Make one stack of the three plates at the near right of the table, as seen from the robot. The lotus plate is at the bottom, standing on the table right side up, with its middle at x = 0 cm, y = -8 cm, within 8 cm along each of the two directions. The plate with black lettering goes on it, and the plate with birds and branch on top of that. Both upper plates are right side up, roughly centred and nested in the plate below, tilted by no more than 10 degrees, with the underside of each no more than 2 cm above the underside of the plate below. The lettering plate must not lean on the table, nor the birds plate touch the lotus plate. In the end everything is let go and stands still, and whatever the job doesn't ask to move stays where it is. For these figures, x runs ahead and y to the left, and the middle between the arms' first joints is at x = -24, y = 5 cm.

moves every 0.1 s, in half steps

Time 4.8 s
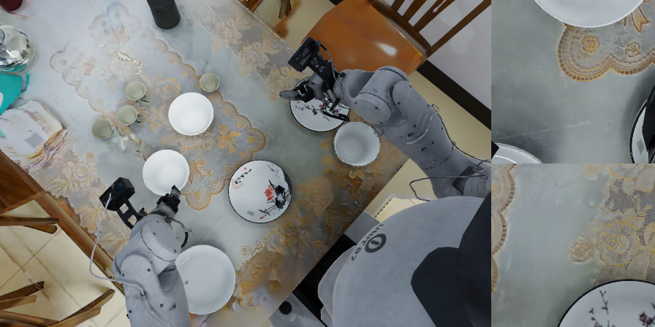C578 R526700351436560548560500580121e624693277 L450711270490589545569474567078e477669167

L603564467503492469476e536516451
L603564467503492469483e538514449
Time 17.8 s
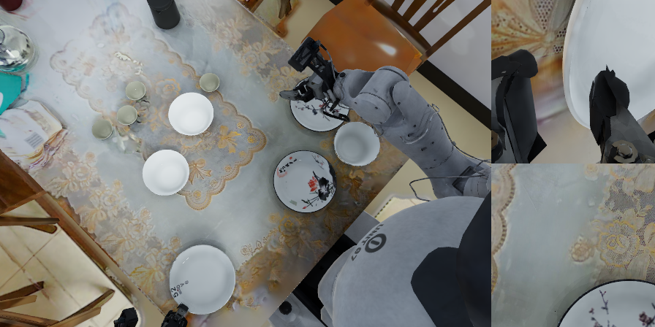C578 R526700351436560548560500580121e624693277 L456742202528582550541443571025e496658128

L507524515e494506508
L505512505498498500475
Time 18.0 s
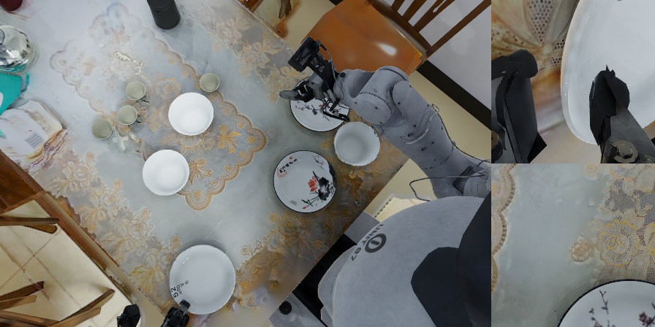C578 R526700351436560548560500580121e624693277 L457744203528582550541443571020e496658129

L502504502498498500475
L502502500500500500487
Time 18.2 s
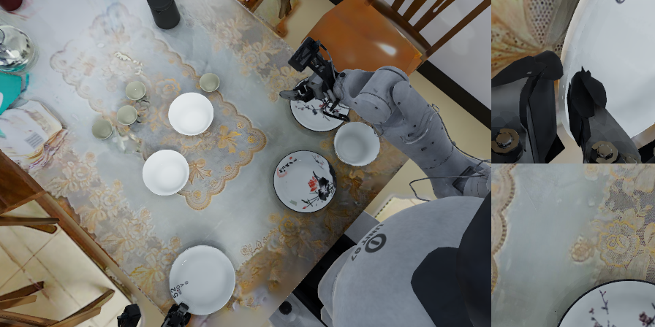C578 R526700351436560548560500580121e624693277 L457744203528582550540443572003e496658129

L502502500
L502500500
